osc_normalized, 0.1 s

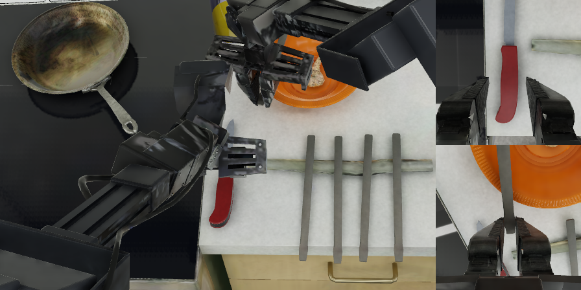R 544 -210 54, 6 -5 -100, -72 -70 0, 11. L 456 -101 64, 37 -19 -91, -46 -89 0, 40. Camera -12 0 854, 54 -12 -84, -40 -91 -13

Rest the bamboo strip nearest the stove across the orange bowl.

[0.002, 0.000, 0.002, 0.000, 0.000, 0.000, 1.00, -0.003, -0.002, 0.000, 0.000, 0.000, 0.000, -0.24]
